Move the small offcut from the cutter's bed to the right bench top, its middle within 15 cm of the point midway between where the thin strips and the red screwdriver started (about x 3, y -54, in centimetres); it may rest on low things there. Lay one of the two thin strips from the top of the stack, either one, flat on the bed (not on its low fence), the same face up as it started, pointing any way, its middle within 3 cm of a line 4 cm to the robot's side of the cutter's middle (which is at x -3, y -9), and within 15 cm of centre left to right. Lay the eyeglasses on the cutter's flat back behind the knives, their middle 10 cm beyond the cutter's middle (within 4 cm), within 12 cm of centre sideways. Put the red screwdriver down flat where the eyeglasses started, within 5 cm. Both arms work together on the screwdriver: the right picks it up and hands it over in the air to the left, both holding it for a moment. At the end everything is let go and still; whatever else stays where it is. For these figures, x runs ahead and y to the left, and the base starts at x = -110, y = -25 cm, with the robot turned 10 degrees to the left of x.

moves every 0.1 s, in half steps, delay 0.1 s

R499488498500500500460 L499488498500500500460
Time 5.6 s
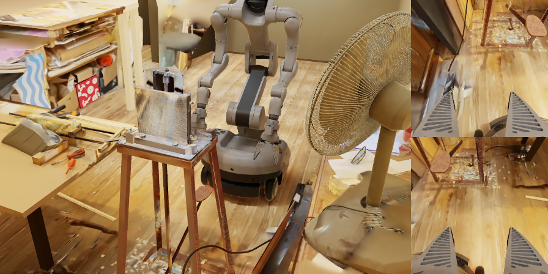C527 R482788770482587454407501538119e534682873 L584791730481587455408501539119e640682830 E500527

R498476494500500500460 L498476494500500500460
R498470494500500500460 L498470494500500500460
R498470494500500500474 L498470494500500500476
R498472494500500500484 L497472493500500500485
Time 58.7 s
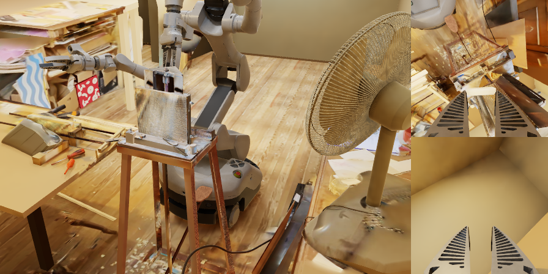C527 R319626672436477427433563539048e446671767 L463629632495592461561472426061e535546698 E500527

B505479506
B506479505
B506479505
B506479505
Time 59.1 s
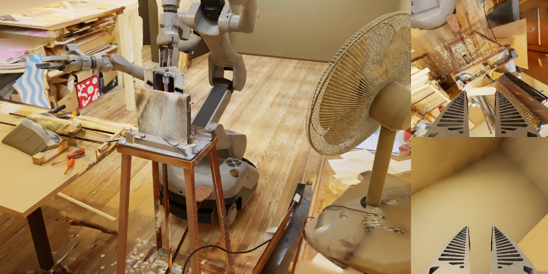C527 R316626672437477426433563538048e441671768 L460629633496592461562472427061e531546700 E500527

B506479505
B506479506
B505480505
B505480505
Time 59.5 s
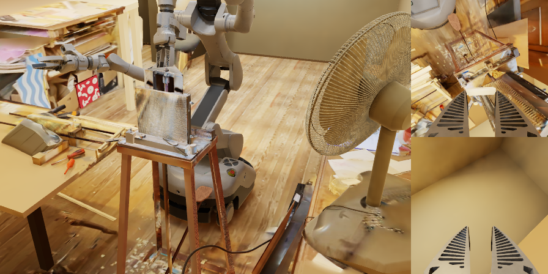C527 R312626671437477425432563538048e437671769 L457629634496592461563472427061e527546702 E500527

B505480505
B506479505
B506479506
B506479506
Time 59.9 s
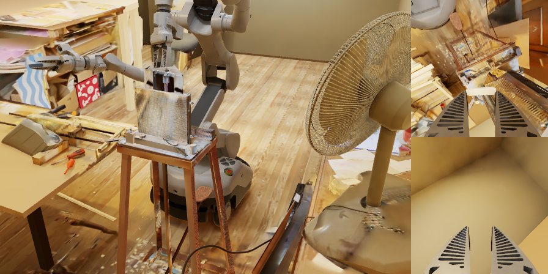C527 R309626670438477425432563537048e433671769 L454629635496592461563472428061e524546703 E500527

B506479505
B506479505
B506479505
B505479505
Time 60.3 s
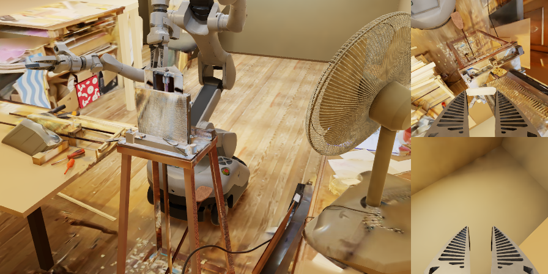C527 R305626670439477424431563536048e427671770 L450629636497592461564472429061e519546705 E500527

B505479505
B505479505
B506479506
B506479505
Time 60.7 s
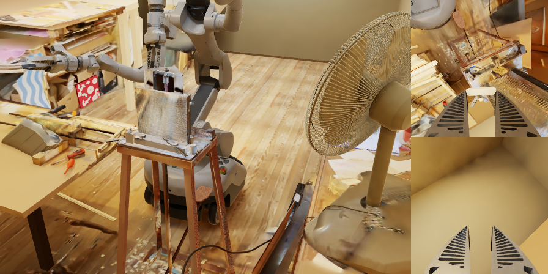C527 R301626669440477423431563535048e423671771 L447629637497592461565472430061e515546707 E500527

B506479505
B506479505
B504484504
B503489503
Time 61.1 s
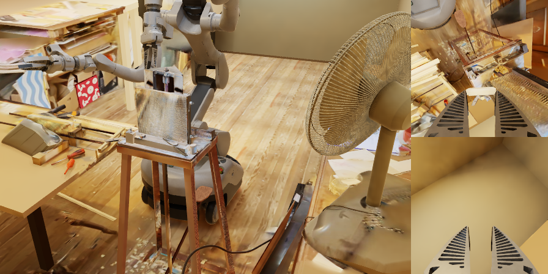C527 R297626668441477423431563535048e419671771 L443629638498592461566472430061e512546708 E500527

B502494501
hold
hold
hold
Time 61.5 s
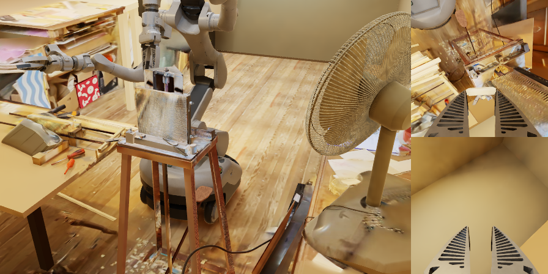C527 R296626668441477423431563535048e417671772 L443629638498592461566472430061e510547708 E500527

hold
L495508498e500504496
L480530490499498503500e494516487
L459562479497496504500e482532475
L435594480497496508500e469552468
L415620479498496510500e461568461
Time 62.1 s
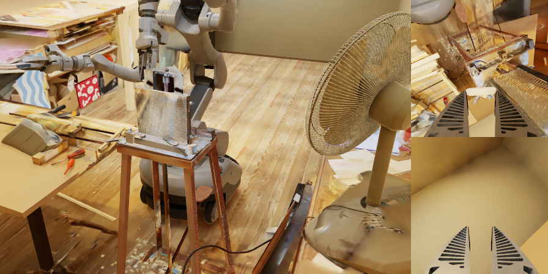C527 R296626668441477423431563535048e417671772 L435639634496590458568472433061e506553704 E500527

L398634482498496514500e455586457
L386646488498496519500e456598459
L375650502498498523500e456606463
L370644515499500525500e459610471
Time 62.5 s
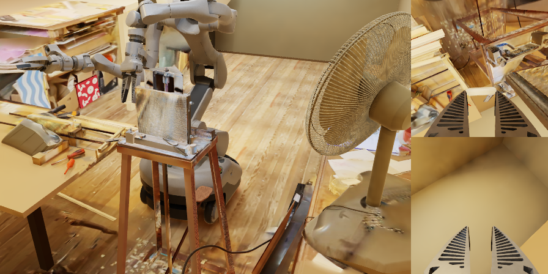C527 R296626668441477423431563535048e417671771 L412664629485587453573478436061e499570697 E500527

L370632524499502527500e463612478
L378618531500502529500e471606485
L391598536502502528500e478596491
L407574537503502525500e483582497
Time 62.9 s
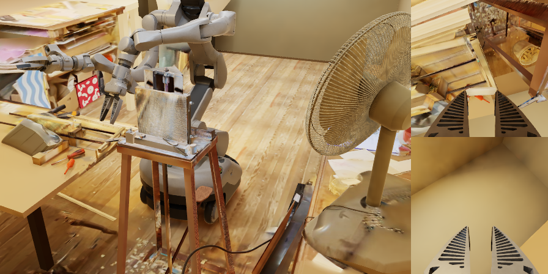C527 R296626668441477423431563535048e417671771 L387684632467581451575492435061e493588694 E500527

L433556532502500519500e488562499
L461536521502500513500e494538501
L482516513e497516499
L494504505
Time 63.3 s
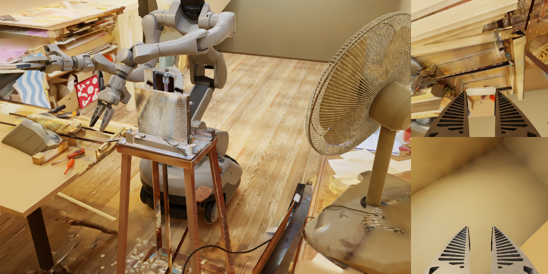C527 R296626668441477423431563535048e417671771 L378692636459578452576499435061e491598693 E500527

hold
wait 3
L495522494e489510505
L489568485e468532517
L487602482e455550530
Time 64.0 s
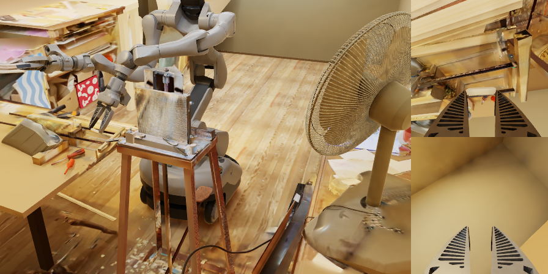C527 R296626668441477423431563535048e417671771 L377695635459577452576499435061e490600694 E500527

L490586489e460544528
L495542498e480524514
L496510502
L497500504
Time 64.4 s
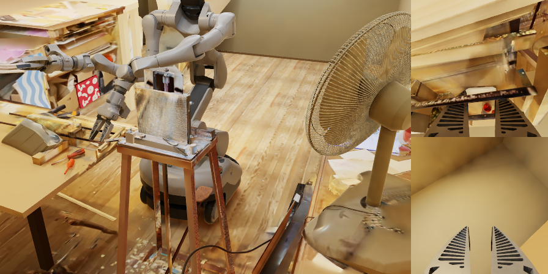C527 R296626668441477423431563535048e417671771 L376708633459577452576499435061e484606698 E500527

hold
hold
L499500503500500500515
L499502503500500500515
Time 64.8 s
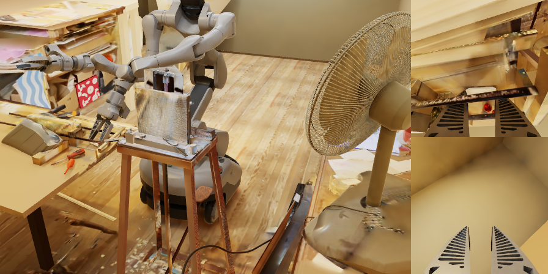C527 R296626668441477423431563535048e417671771 L376708633459577452576499435066e484606698 E500527

L498502501502500499510
hold
hold
hold
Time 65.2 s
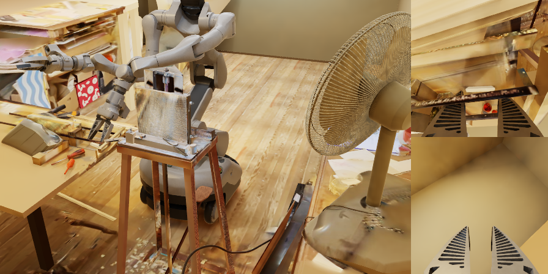C527 R296626668441477423431563535048e417671771 L376708632459578452576499435074e484606698 E500527

hold
L499488503
L498476501
L497478499
L503474496497500499493
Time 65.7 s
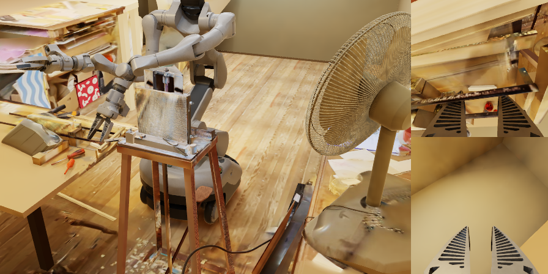C527 R296626668441477423431563535048e417671771 L375706634459578453575500434074e485605697 E500527

L505468497497498499493
L507462497498498501490
L507462497498498501494
L509464496498498501486
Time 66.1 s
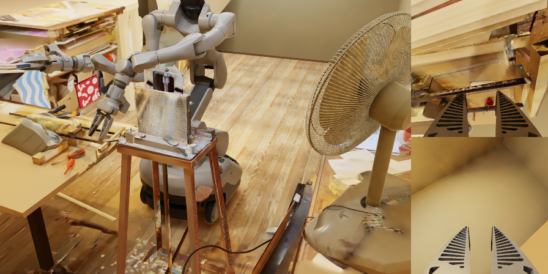C527 R296626668441477423431563535048e417671771 L376701636459578453576500434062e487603695 E500527

L507464497496498502486
L509462496496498502486
L508462498498498501492
L509462496
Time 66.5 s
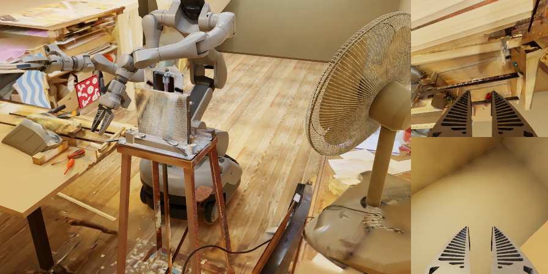C527 R296626668441477423431563535048e417671771 L378696638459578453576500435041e490601693 E500527

L506474493
L504484489
L502490490
L501490488
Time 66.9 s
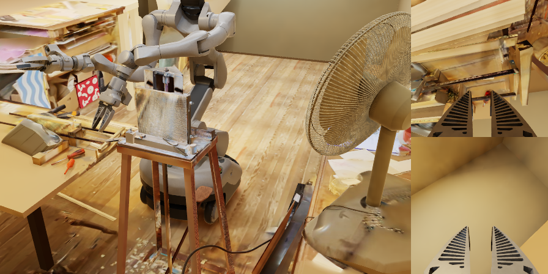C527 R296626668441477423431563535048e417671771 L378694639459578453576500435041e492600693 E500527

L501490488
L501490488
L502494490
L502498495
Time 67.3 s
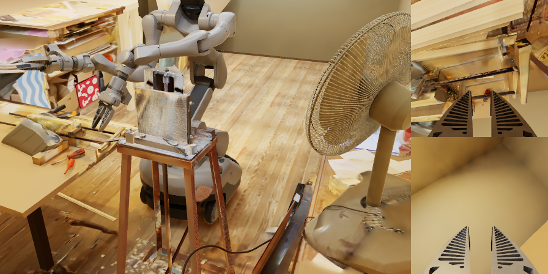C527 R296626668441477423431563535048e417671771 L379693638459578452576500435041e492599693 E500527

L500498496
hold
hold
hold
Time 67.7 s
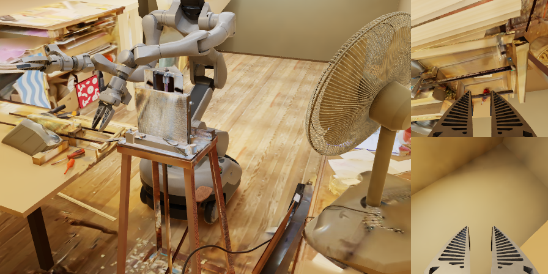C527 R296626668441477423431563535048e417671771 L379693637460578452576499435041e492599692 E500527

hold
L496504502502502504500e506506495
L492514502503502512500e524524486
L489526501507500523500e551552476
L494536501510500535500e577576470
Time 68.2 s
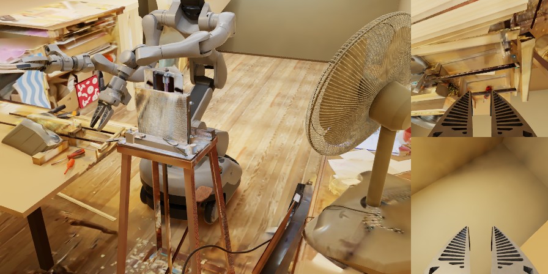C527 R296626668441477423431563535048e417671771 L376692637452574453575508434041e499604690 E500527

L506528493510500544500e602594472
L523506483506498550500e624604481
L546480476499498554500e640604496
L571454477490498553500e651596515
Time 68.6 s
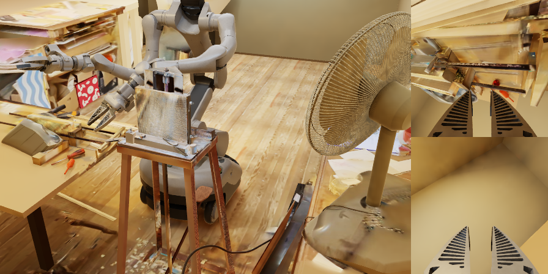C527 R296626668441477423431563535048e417671771 L375688634430555455568532434041e517618687 E500527

L596428488482500551500e654580531
L609408510475504545500e651560543
L612398535470508539500e639538551
L602404560468512531500e620518552
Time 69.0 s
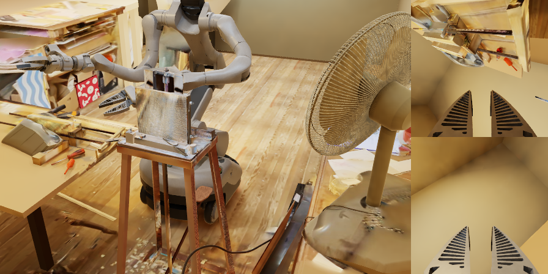C527 R296626668441477423431563535048e417671771 L394661634413512452549542423041e548632693 E500527

L585418572471512523500e597504547
L564440569478510515500e571498537
L538470548488508508500e542498524
L516498524e519500511
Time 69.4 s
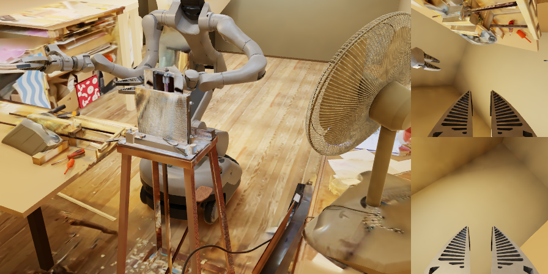C527 R296626668441477423431563535048e417671771 L407645646410493458538534414041e563633700 E500527

L504510509
L501508506
L501508506
L501508506
L501508506
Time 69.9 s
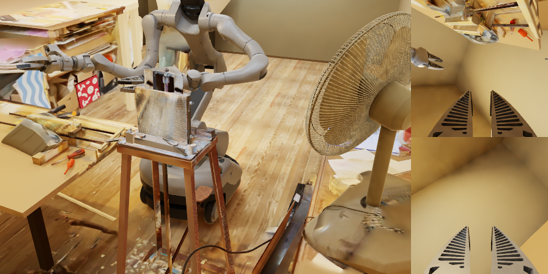C527 R296626668441477423431563535048e417671771 L407645646410493458538533414041e564632701 E500527

L500506504
L502504504
L501502502
hold
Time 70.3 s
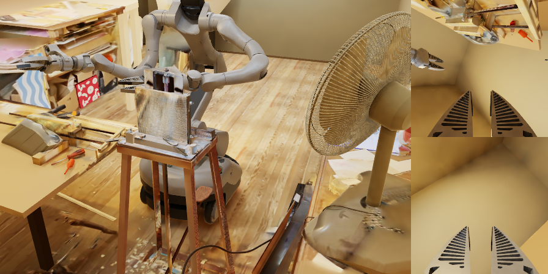C527 R296626668441477423431563535048e417671771 L407646647409493458537533413041e564633701 E500527

L496506506506500504500e496508502
L492522520519502513500e491530509
L489542532540502523500e483560521
L491564533557498533500e480586536
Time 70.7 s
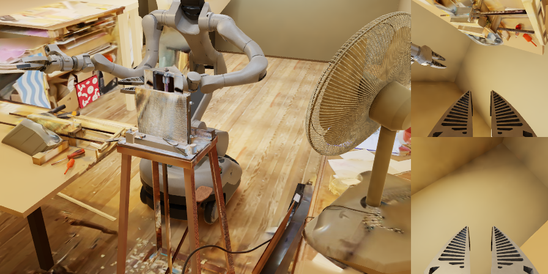C527 R296626668441477423431563535048e417671771 L406648650410491458534543417041e563637703 E500527

L502590532570494540500e476604556
L521614521576484544500e476612576
L543640511580474542500e477610593
L562662508580468537500e483600605
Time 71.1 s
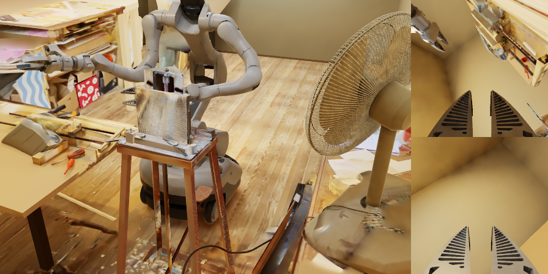C527 R296626668441477423431563535048e417671771 L410669654418489444517589457041e559658717 E500527

L575674513573464527500e488584610
L578670520562466519500e492566604
L569644525548470513500e494546585
L545598521529480506500e495526555
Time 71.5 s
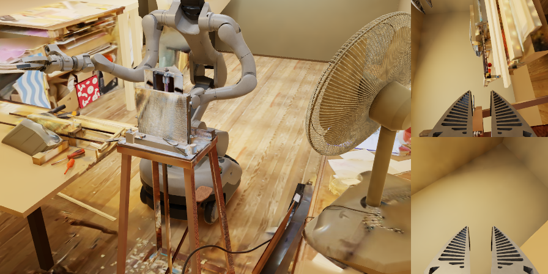C527 R296626668441477423431563535048e417671771 L423697657433503426507600497041e557671733 E500527

L520544510514492502500e498510523
L507514501
L501504497
L501506497
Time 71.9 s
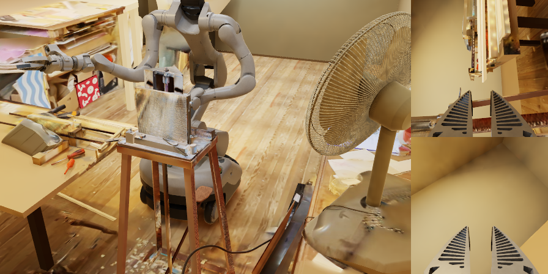C527 R296626668441477423431563535049e417671771 L427706659437509423505600507041e556674739 E500527

L501506497
L501504497
hold
hold
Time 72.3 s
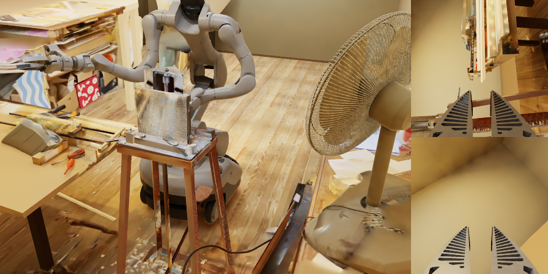C527 R296626668441477423431563535049e417671771 L427706659437509423506600508041e556674739 E500527

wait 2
L488502503
L477502508
L471500509
L481494502
L479494503496500502493
